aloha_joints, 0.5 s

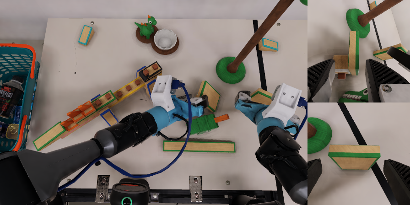R joints 6 70 -26 -65 25 87, 299 -342 78, 64 -30 -71, -41 -91 1, 88. L joints -55 110 -60 7 -14 -60, 309 -145 72, 49 -70 -52, -24 -68 69, 43. Camera 117 -22 690, 28 1 -96, 1 -100 0
[-0.963, 1.927, -1.041, 0.130, -0.246, -1.047, 0.45, 0.113, 1.215, -0.449, -1.140, 0.435, 1.527, 0.94]

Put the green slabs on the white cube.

[-0.963, 1.964, -1.084, 0.125, -0.254, -1.040, 0.40, 0.083, 1.261, -0.447, -1.249, 0.401, 1.639, 0.91]
